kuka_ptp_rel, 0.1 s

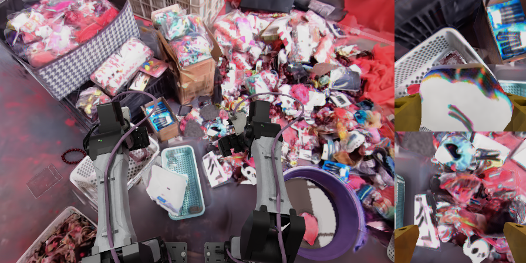R joints -7 95 78 -58 -11 -26, 354 -145 144, 28 16 -95, 35 -93 -5, 94. L joints 14 85 79 -57 0 0, 345 218 202, 43 11 -90, 24 -97 0, 74. Camera 63 5 884, 41 -1 -91, 0 -100 1

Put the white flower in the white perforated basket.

R: PTP_REL {A1 0.81, A2 0.92, A3 -0.05, A4 1.24, A5 0.41, A6 0.77}
R: GRIP(93.9)
L: PTP_REL {A1 1.19, A2 0.44, A3 -1.35, A4 1.85, A5 0.06, A6 0.54}
L: GRIP(68.2)
